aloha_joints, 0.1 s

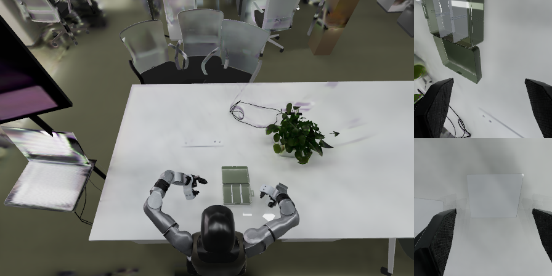R joints -73 -77 97 20 41 30 49, 247 -323 28, -2 -1 -100, 83 -56 -1, 68. L joints -107 66 -105 18 16 -58 -14, 298 78 157, 12 -60 -79, 0 79 -61, 66. Camera -89 29 1192, 55 1 -83, 0 -100 -2
[-1.871, 1.158, -1.839, 0.313, 0.272, -1.016, -0.250, 0.81, -1.281, -1.338, 1.697, 0.351, 0.714, 0.525, 0.851, 0.82]

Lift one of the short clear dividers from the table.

[-1.871, 1.158, -1.839, 0.313, 0.272, -1.016, -0.250, 0.81, -1.253, -1.306, 1.695, 0.392, 0.721, 0.501, 0.833, 0.83]
